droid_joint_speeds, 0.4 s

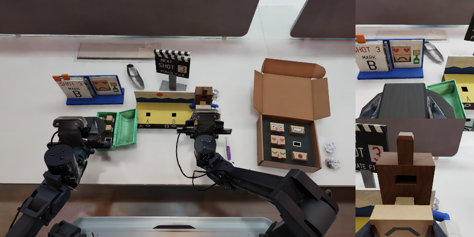R joints 44 96 40 47 45 7, 392 -98 161, 99 -3 -15, -3 -100 1, 50. L joints -21 42 33 -7 -19 -8, 308 252 232, 95 -1 -31, 0 -100 4, 36. Camera -2 -3 876, 46 -1 -89, 0 -100 1

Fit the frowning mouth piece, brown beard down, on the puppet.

[-0.08, 0.08, 0.06, 0.05, -0.08, -0.04, 0.91, 0.00, 0.00, 0.00, 0.00, 0.00, 0.00, 0.66]
